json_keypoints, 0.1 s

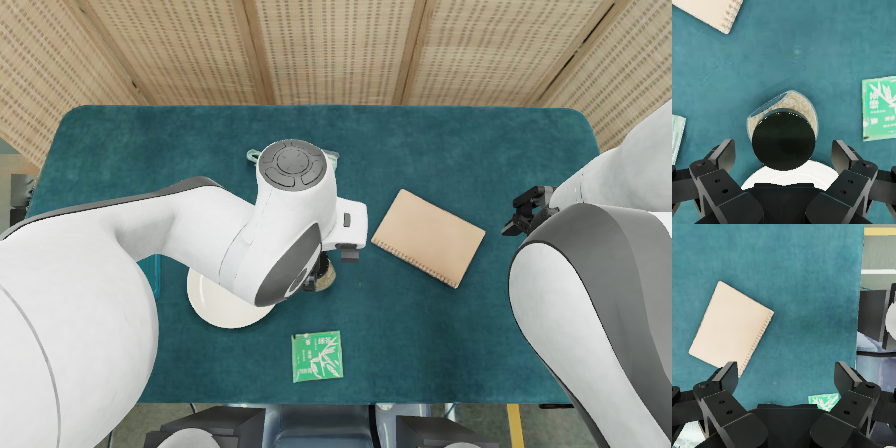R 329 -242 309, 0 1 -100, -100 0 0, 85. L 380 41 128, -1 0 -100, -100 0 1, 85. Camera 197 -10 762, 37 2 -93, 5 -100 0
{"right": {"points": [328.8, -242.4, 429.4, 381.6, -241.8, 309.6, 276.7, -241.8, 309.3]}, "left": {"points": [380.7, 41.6, 248.0, 327.4, 41.7, 128.4, 432.3, 41.2, 127.6]}}

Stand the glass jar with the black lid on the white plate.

{"left": {"points": [379.4, 42.1, 222.6, 327.5, 42.2, 102.3, 432.4, 41.7, 102.9]}}
